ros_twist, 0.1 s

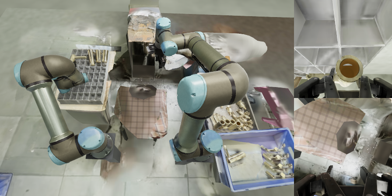R 524 -47 363, 0 0 -100, 94 34 0, 61. L 694 672 143, 82 1 -57, 0 100 0, 45. Camera -187 33 1217, 46 -1 -89, 2 -100 2

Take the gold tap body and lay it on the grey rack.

right_twist: {linear: {x: 0.000, y: 0.000, z: 0.000}, angular: {x: 0.00, y: 0.00, z: 0.00}}
right_gripper: {position: 0.060}
left_twist: {linear: {x: -0.003, y: -0.004, z: 0.009}, angular: {x: 0.00, y: 0.04, z: 0.00}}
left_gripper: {position: 0.060}
